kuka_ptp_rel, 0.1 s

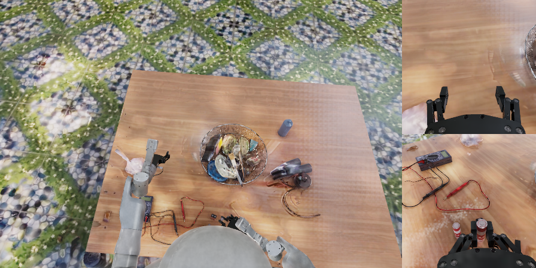R joints 0 49 -59 -88 26 -20 10, 296 -77 105, 48 80 -37, 86 -52 0, 13. L joints -7 10 3 -87 -5 38 -8, 571 246 188, 82 -10 -57, -12 -99 0, 69. Camera 66 37 1327, 48 1 -88, 7 -100 3

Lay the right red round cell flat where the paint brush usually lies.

R: PTP_REL {A1 -0.08, A2 0.01, A3 0.00, A4 -0.12, A5 -0.03, A6 0.01, A7 -0.05}
R: GRIP(0.0)
